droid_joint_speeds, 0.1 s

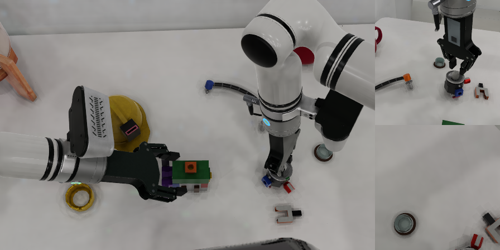R joints 67 103 -126 -51 63 96 173, 326 -178 86, -16 -19 -97, -78 62 0, 22. L joints -33 -93 123 69 -109 -56 79, 319 16 126, 1 -79 -61, -100 -7 7, 57. Camera 98 21 775, 43 -5 -90, -12 -99 0

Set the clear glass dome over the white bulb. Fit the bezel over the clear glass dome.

[-0.17, -0.42, 0.13, -0.54, 0.10, 0.11, -0.16, 0.28, -0.03, 0.26, 0.08, 0.02, 0.12, -0.10, -0.06, 0.00]
